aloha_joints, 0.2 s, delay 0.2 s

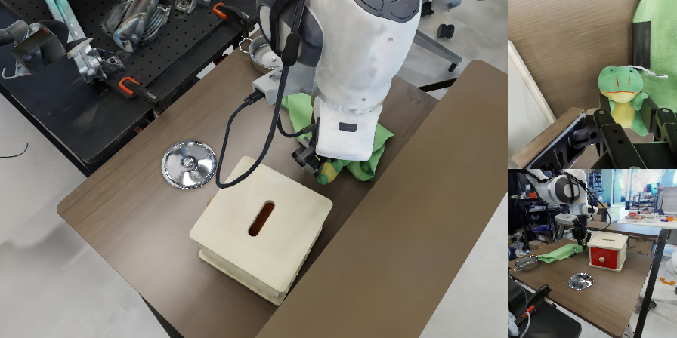R joints 5 44 -8 -98 7 143 5, 665 -15 46, 0 0 -100, 19 98 0, 33. Camera 785 -318 629, -30 33 -89, 73 68 0
[0.095, 0.770, -0.134, -1.719, 0.126, 2.493, 0.094, 0.38]

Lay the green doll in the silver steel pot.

[0.197, 0.447, -0.117, -2.178, 0.068, 2.633, 0.060, 0.00]
